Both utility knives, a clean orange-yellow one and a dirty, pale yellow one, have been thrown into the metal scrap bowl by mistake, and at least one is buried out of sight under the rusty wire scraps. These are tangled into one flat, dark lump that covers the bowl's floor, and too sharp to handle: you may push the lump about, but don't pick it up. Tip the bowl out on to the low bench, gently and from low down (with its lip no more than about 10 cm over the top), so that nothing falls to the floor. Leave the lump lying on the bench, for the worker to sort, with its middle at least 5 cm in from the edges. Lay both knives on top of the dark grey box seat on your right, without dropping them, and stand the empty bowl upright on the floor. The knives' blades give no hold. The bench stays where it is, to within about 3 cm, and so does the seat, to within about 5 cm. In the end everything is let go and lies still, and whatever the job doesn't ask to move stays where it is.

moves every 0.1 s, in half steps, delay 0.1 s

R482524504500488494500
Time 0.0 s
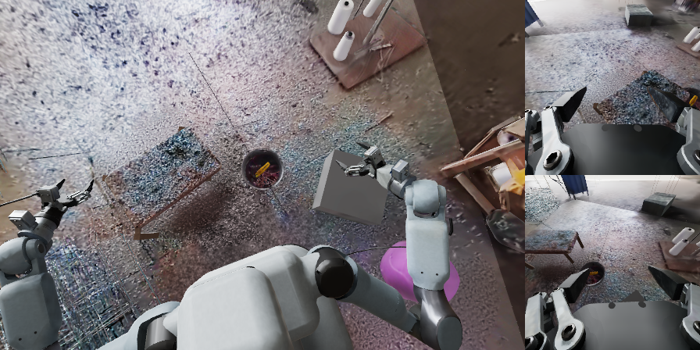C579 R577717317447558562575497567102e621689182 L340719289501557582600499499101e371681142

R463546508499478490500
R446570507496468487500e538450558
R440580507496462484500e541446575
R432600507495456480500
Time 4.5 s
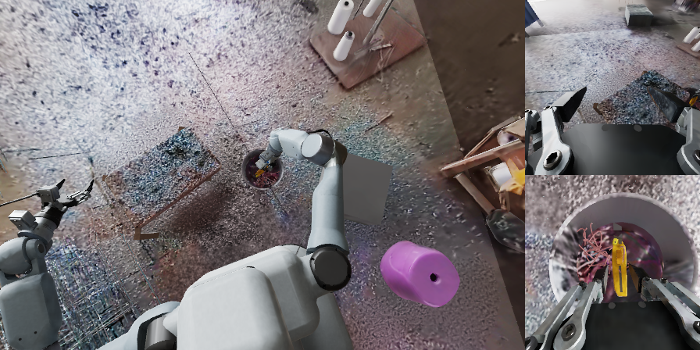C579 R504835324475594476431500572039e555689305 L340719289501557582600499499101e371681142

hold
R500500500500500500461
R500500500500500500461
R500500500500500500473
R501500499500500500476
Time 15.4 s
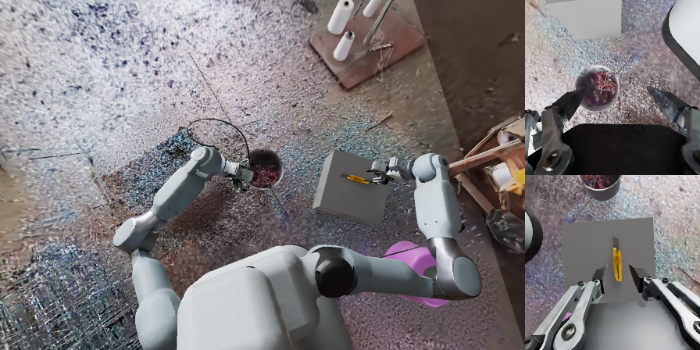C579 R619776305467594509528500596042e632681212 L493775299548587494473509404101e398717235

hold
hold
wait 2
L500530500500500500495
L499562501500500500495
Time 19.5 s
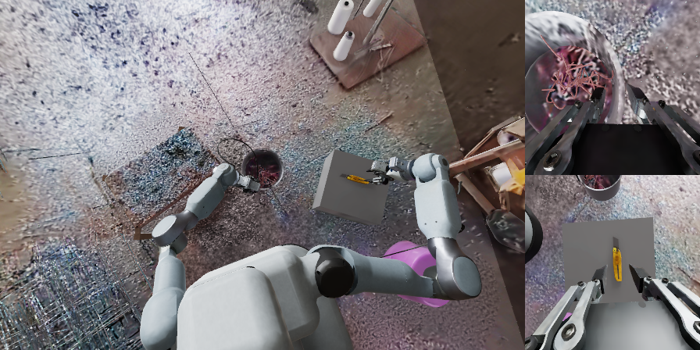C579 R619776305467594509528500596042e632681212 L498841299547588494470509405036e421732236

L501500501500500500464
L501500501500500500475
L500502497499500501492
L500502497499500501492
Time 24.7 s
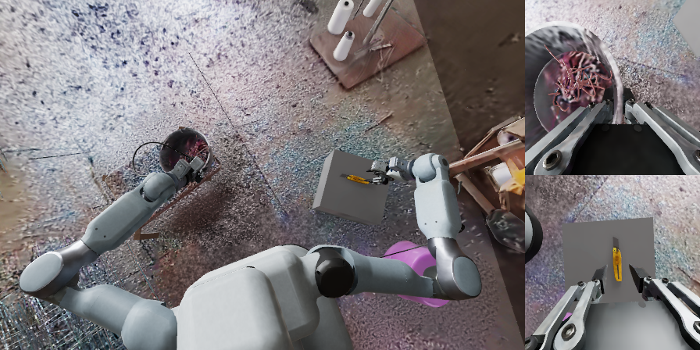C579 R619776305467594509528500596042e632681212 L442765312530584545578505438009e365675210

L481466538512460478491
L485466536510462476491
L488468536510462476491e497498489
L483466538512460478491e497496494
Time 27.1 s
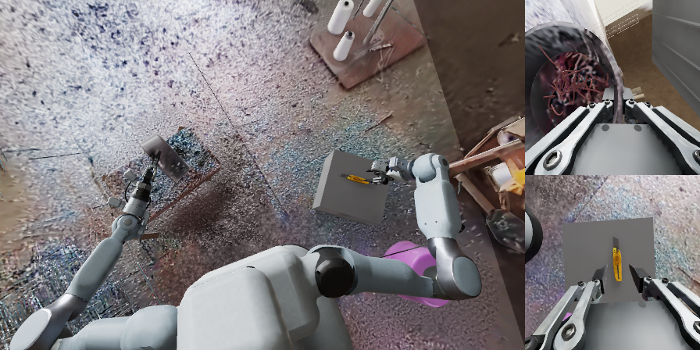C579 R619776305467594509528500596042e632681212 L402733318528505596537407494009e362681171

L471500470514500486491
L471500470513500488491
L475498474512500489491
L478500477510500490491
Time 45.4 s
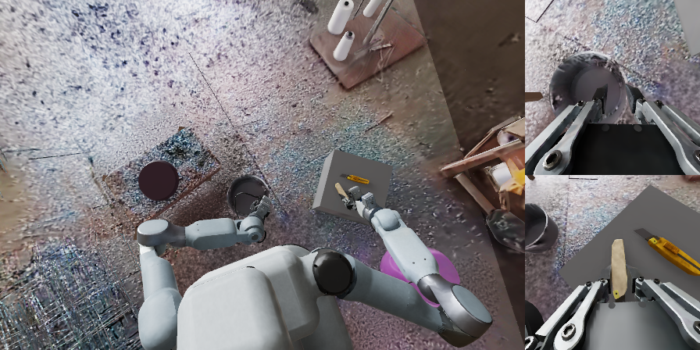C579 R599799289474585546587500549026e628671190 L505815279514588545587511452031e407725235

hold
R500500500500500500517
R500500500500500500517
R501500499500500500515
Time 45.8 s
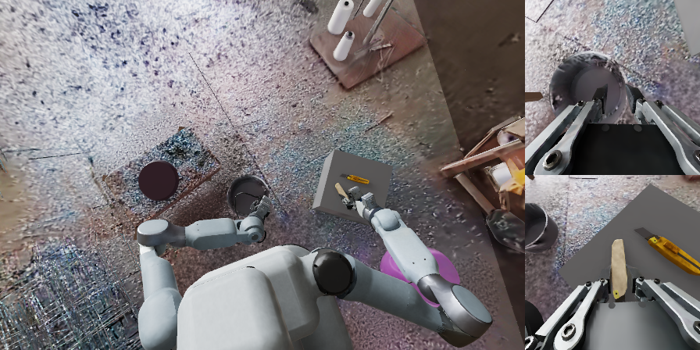C579 R599799289474585546587500549031e628671190 L505815279514588545587511452031e407725235

R501500499500500500506
hold
hold
hold
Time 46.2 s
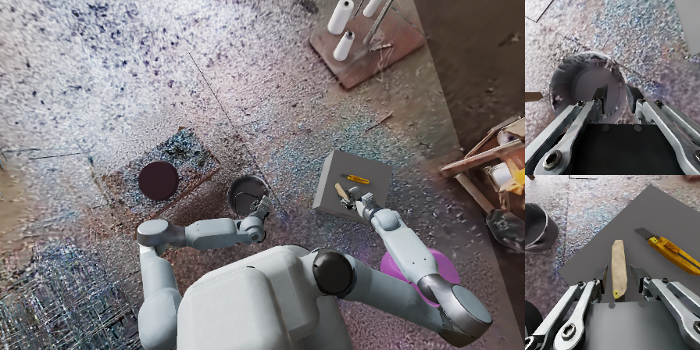C579 R599799288473585546587500549042e628671190 L505815279514588545587511452031e407725235

hold
R500478500
R500454500
R496428504
R494414503
R496416504e474484447
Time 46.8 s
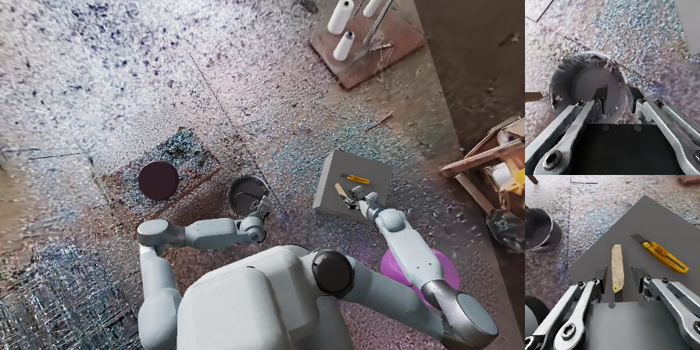C579 R600790288474585546587501549042e626666185 L505815279514588545587511452031e407725235

R496426504e473498446
R494444511
R493458510
R494480503
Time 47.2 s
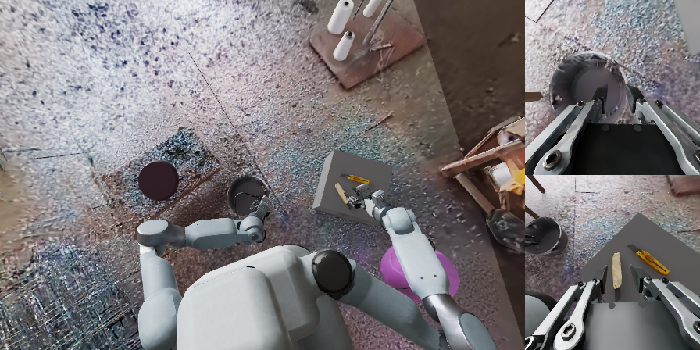C579 R599777288474585546587500549042e622664177 L505815279514588545587511452031e407725235

R496492501e493510490
R496498501e496512493
R496496504
R494498503
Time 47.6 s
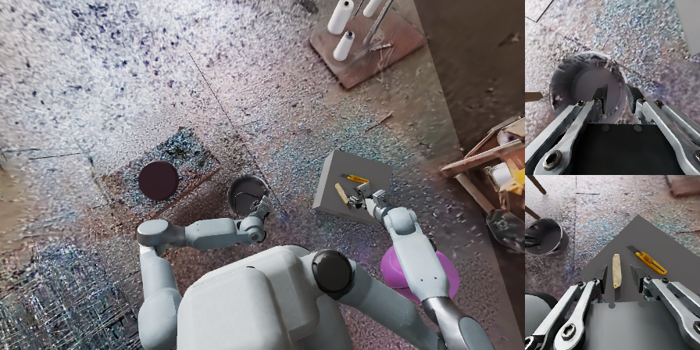C579 R600776288474585546587500549042e621664176 L505815279514588545587511452031e407725235

R494498503
R496498501
hold
hold
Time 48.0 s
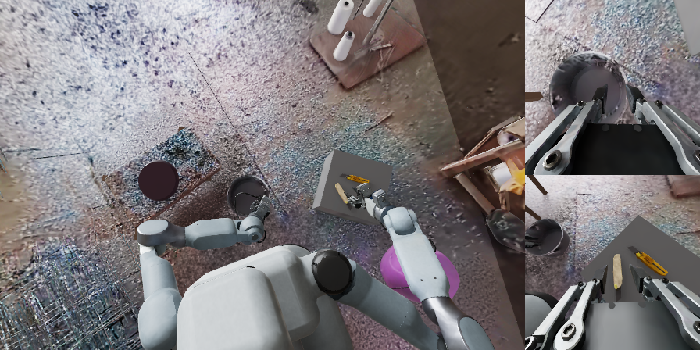C579 R599776288474585546587500549042e621665176 L505815279514588545587511452031e407725235

hold
hold
hold
hold
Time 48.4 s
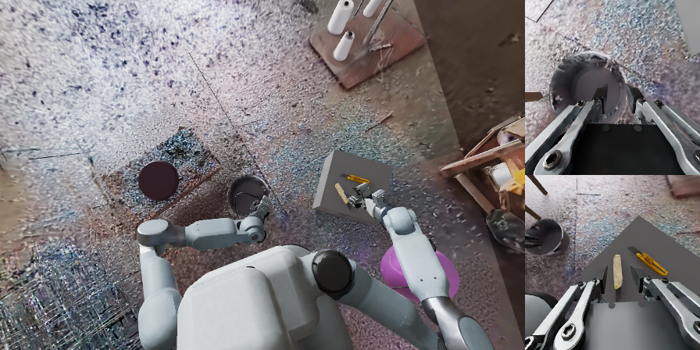C579 R599776288474585546587500549042e621665176 L505815279514588545587511452031e407725235

hold
hold
hold
hold
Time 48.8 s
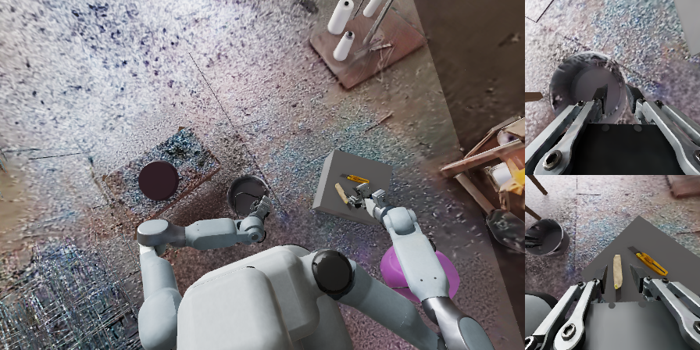C579 R599776288474585546587500549042e621665176 L505815279514588545587511452031e407725235

hold
hold
hold
hold
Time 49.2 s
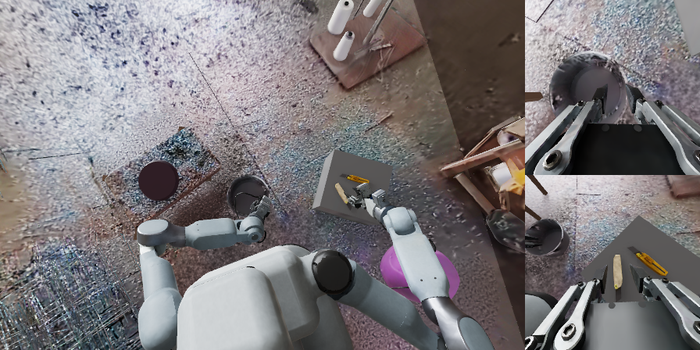C579 R599776288474585546587500549042e621665176 L505815279514588545587511452031e407725235

done
